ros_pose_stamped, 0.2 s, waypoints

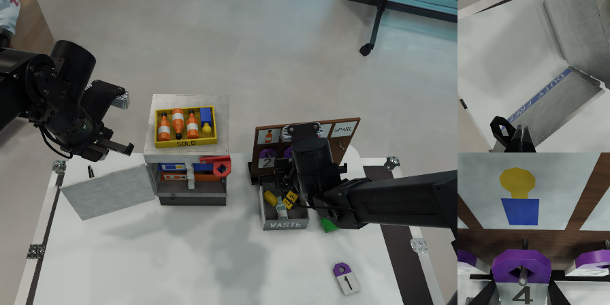R 409 -166 111, 77 7 -64, 9 -100 0, 34. L 369 200 220, 21 -9 -97, -40 -92 0, 0. Camera -28 -5 780, 57 -3 -82, -4 -100 1
right_pose: {position: {x: 0.4087, y: -0.1661, z: 0.1110}, orientation: {x: -0.904, y: -0.041, z: -0.425, w: 0.018}}
right_gripper: {position: 0.0337}
left_pose: {position: {x: 0.3691, y: 0.2002, z: 0.2196}, orientation: {x: 0.972, y: -0.204, z: 0.114, w: 0.023}}
left_gripper: {position: 0.0000}

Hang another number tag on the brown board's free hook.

right_pose: {position: {x: 0.4039, y: -0.1673, z: 0.1142}, orientation: {x: -0.909, y: -0.037, z: -0.416, w: 0.017}}
right_gripper: {position: 0.0002}
left_pose: {position: {x: 0.3691, y: 0.2003, z: 0.2193}, orientation: {x: 0.972, y: -0.204, z: 0.114, w: 0.023}}
